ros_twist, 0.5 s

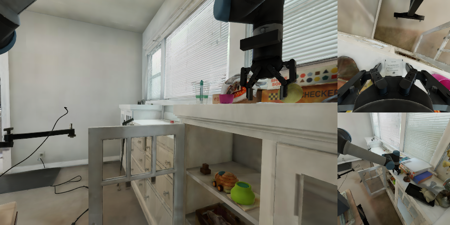R 709 -247 19, 0 0 -100, -8 100 0, 75. Camera 186 -443 -11, 63 78 -4, 78 -63 1

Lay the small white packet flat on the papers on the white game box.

twist: {linear: {x: -0.001, y: -0.001, z: -0.007}, angular: {x: 0.00, y: 0.00, z: 0.00}}
gripper: {position: 0.075}
